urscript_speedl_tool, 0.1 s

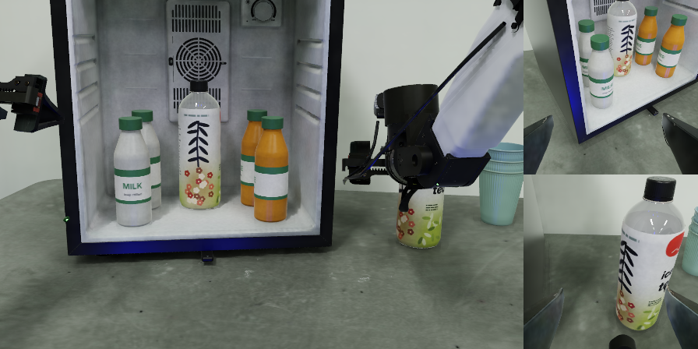R 205 191 799, 14 27 95, 99 -2 -14, 78. L -278 94 655, 37 38 85, 92 0 -39, 87. Camera 346, 0 25 97, 100 0 0

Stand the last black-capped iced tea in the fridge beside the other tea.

speedl(in_tool([-0.006, 0.040, 0.010, 0.15, -0.08, -0.02]), a=5) # right
rq_move(30) # right
speedl(in_tool([0.000, 0.000, 0.000, 0.00, 0.00, 0.00]), a=5) # left
rq_move(0) # left
